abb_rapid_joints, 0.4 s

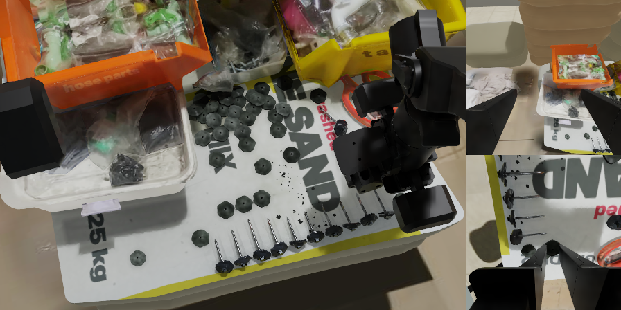R joints -18 106 55 -42 0 -104, 266 -258 28, -5 1 -100, 100 -7 -5, 13. L joints -1 69 73 -44 0 1, 349 165 328, 75 -1 -66, -3 -100 -2, 86. Camera 104 5 739, 33 -11 -94, -31 -95 0
T_ROB_R: MoveAbsJ [-18.1,105.7,54.6,-41.7,0.3,-103.7], vmax, fine, tool0;
T_ROB_R: g_MoveTo 12.9;
T_ROB_L: MoveAbsJ [-0.6,69.5,72.6,-44.4,0.2,1.3], vmax, fine, tool0;
T_ROB_L: g_MoveTo 86.0;

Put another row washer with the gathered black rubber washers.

T_ROB_R: MoveAbsJ [-18.1,106.9,54.1,-40.2,0.3,-103.7], vmax, fine, tool0;
T_ROB_R: g_MoveTo 0.0;
